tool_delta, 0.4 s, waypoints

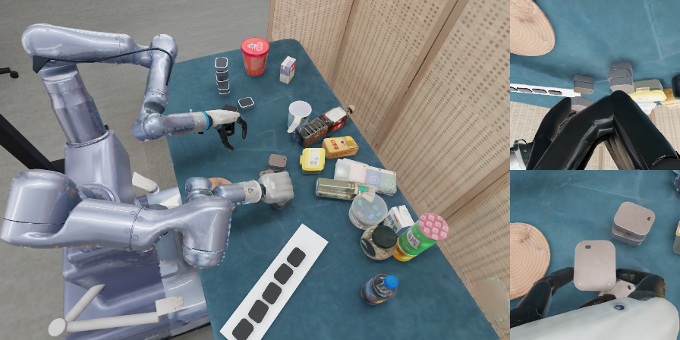R 44 810 464, -21 80 56, 96 6 27, 46, tips 8 92 122, -3 131 144, -13 80 91, -31 83 85, -46 81 73. L -57 780 595, 52 73 -44, 58 8 81, 55, tips 14 90 123, 31 136 139, 33 73 86, 42 80 64, 58 79 56. Camera 907, 0 85 53, 100 0 0

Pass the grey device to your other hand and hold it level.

R512491505521497472479i500500500 L485470541499500510514t500499501i500502500
